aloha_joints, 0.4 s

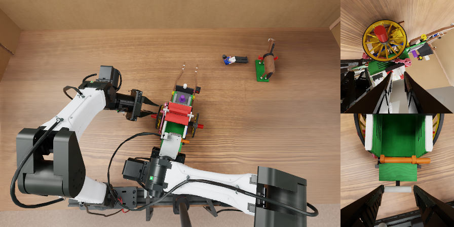R joints 78 101 67 -56 28 91, 146 30 96, 45 -12 -88, -25 -97 0, 61. L joints -6 100 61 -45 59 -72, 298 80 141, -2 -86 -50, 90 -23 36, 25. Camera 59 26 791, 32 0 -95, -2 -100 0
[-0.099, 1.752, 1.071, -0.792, 1.035, -1.259, 0.27, 1.360, 1.766, 1.169, -0.986, 0.489, 1.595, 0.67]

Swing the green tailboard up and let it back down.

[-0.099, 1.752, 1.071, -0.792, 1.035, -1.259, 0.28, 1.359, 1.771, 1.165, -0.973, 0.491, 1.591, 0.67]
